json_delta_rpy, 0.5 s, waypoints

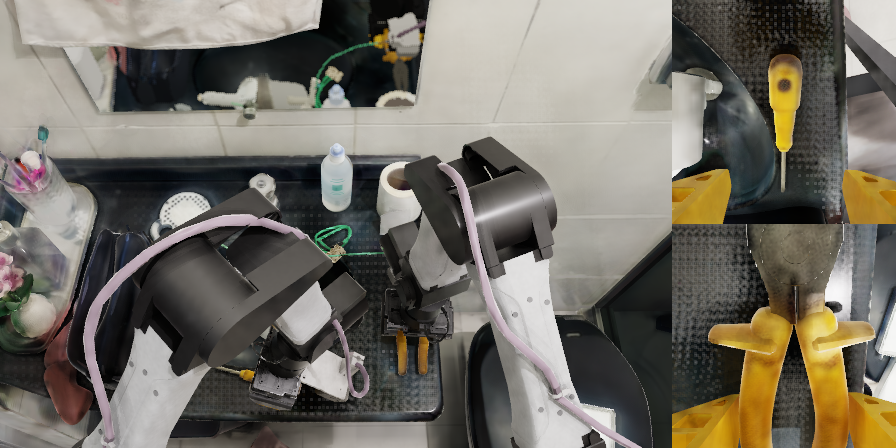R 277 -131 21, 8 -1 -100, -7 -100 1, 52. L 187 81 93, 4 22 -97, -97 24 2, 56. Camera -47 -2 1027, 45 0 -89, -1 -100 0

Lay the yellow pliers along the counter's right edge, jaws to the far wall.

{"right": {"position": {"x": -1.0, "y": -0.7, "z": -5.7}, "rotation": {"roll": 0.4, "pitch": 0.4, "yaw": 0.4}, "grip": 0.12}, "left": {"position": {"x": 2.1, "y": -9.6, "z": -17.6}, "rotation": {"roll": 2.0, "pitch": -1.3, "yaw": -2.0}, "grip": 0.61}}
